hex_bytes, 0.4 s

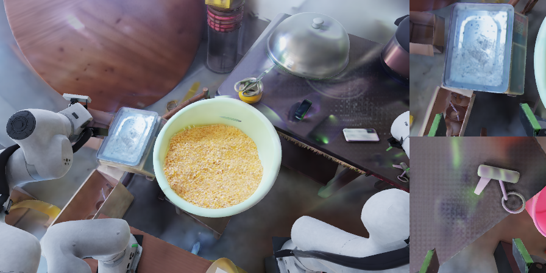R 744 828 397, 9 99 5, 44 1 -90, 88. L -427 726 464, -1 87 49, 100 2 -2, 87. Camera 1528, -1 85 52, 100 1 0

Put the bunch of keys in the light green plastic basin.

9C391B8C67D17609EF000800800800800800800015
